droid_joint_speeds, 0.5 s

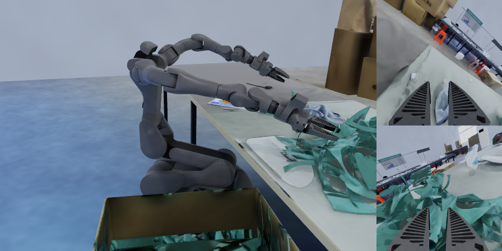R joints 16 -57 -114 -64 125 -2 -16, 624 -488 152, 94 -15 -32, -25 -91 -32, 41. L joints -45 69 133 -117 -149 -27 46, 482 352 187, 88 15 -46, 43 -67 60, 44. Base. Camera 320 -1764 619, -20 92 -34, 98 21 0

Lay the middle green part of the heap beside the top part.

[0.00, 0.00, 0.01, 0.00, 0.02, -0.01, -0.01, 0.75, 0.00, 0.00, 0.00, 0.00, 0.00, 0.00, 0.00, 0.62, 0.000, 0.000, 0.000]
